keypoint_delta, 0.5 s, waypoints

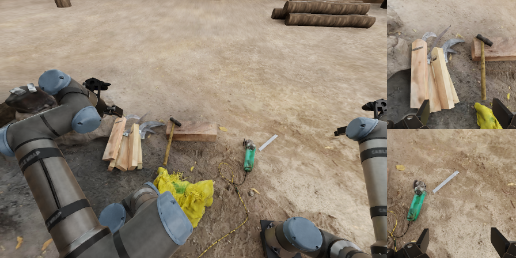R 703 544 450, 2 89 45, 100 1 -6, 88. L -379 524 535, 4 88 46, 100 -2 -5, 88. Camera 1096, 1 75 66, 100 -2 0

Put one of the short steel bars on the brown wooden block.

L343428589451504532461499456
